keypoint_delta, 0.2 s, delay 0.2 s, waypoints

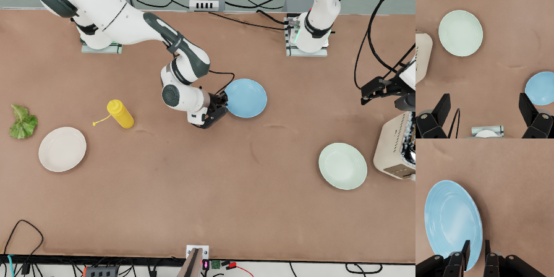R 68 988 483, 53 80 29, -70 60 -38, 24. L 466 613 305, -1 100 0, -100 0 10, 88. Camera 1051, 0 95 32, 100 0 0

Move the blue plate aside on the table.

R513523508497502499503497502
